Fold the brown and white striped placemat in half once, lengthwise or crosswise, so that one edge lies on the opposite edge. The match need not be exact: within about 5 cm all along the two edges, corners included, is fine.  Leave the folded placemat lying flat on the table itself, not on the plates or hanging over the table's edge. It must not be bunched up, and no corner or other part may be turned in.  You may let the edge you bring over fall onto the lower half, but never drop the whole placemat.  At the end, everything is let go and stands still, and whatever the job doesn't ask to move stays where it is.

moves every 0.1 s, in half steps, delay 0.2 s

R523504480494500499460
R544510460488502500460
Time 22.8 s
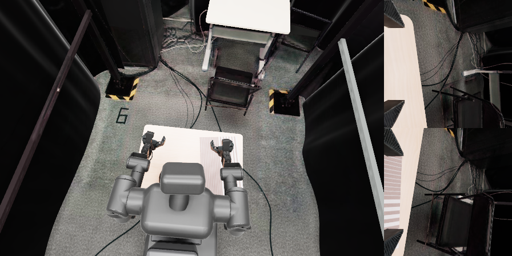C567 R555845379494557582600501507108e556781244 L443848391520558579597502474108e419782261

R539508467492502499460
R534510465492502499460e551484481
R541514456488502500467e561480479
R560520447485500497476
R536512465491500497488
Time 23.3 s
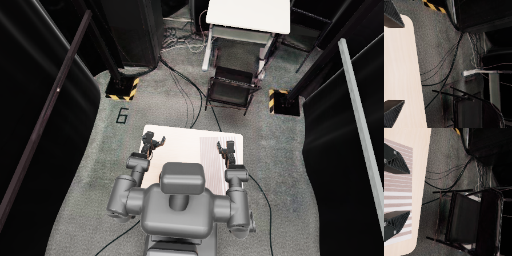C567 R565847371495564577600501505050e562779241 L443848391520558579597502474108e419782261

R538514465489500498500
R543520456488502500500
R558524449486502499500
R536518463490502500500e526486487
R537520467492502499500
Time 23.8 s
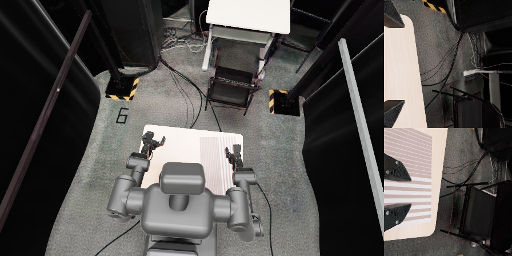C567 R575852360496572570600501504039e570776237 L443848391520558579597502474108e419782261

R542530460487500498500
R552538450484502499500
R535522467490502500500
R531528468492502499500
R534542463488502500500
